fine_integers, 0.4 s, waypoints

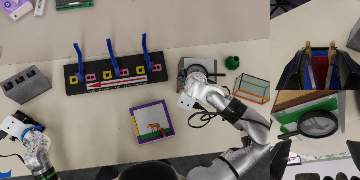R 332 -211 133, 45 -28 -85, 53 85 0, 80. L 264 408 55, 53 68 -50, 79 -62 0, 38. Camera 70 17 958, 28 -3 -96, -11 -99 0
33166,-21141,13321,7209,24943,-2020,7954,26365,40787,5455,-21533,-10531,-12451,3768

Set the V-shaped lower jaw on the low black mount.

33169,-21142,13328,7209,24941,-2020,8057,26437,40567,4865,-21502,-10408,-12357,0
